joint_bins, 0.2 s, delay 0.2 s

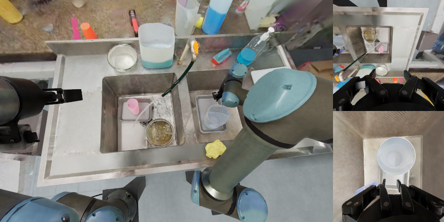R joints 66 -57 117 -151 -97 -23, 521 -376 219, -5 -11 -99, 1 99 -11, 38. L joints 71 -125 112 -103 -82 -15, 379 303 712, 46 1 -89, 2 100 2, 88. Camera 188 57 1087, 31 -8 -95, -10 -99 5

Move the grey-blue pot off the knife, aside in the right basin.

136 122 143 123 127 138 110 128 128 128 128 128 128 255
